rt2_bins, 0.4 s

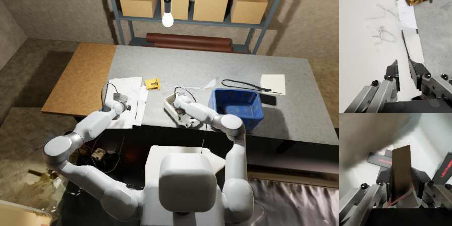R 741 8 39, 52 4 -85, 8 -100 0, 31. L 650 351 139, 58 -6 -81, -9 -100 0, 18. Camera -115 38 1240, 55 2 -84, 3 -100 -1

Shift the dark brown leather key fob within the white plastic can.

0 127 127 127 127 128 127 141 128 128 128 128 128 128 208
